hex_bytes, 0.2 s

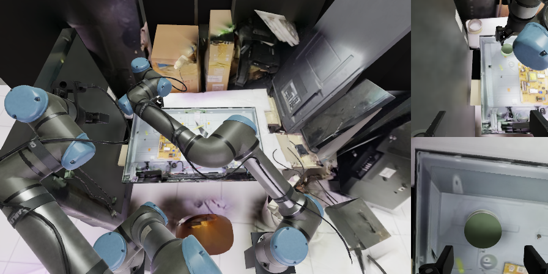R -262 961 755, -1 100 0, 99 1 16, 75. L -370 634 457, -2 86 51, 100 1 2, 88. Camera 1106, 2 85 53, 100 -2 0

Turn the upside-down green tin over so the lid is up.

7FE80181D800800800231800800800800800800000
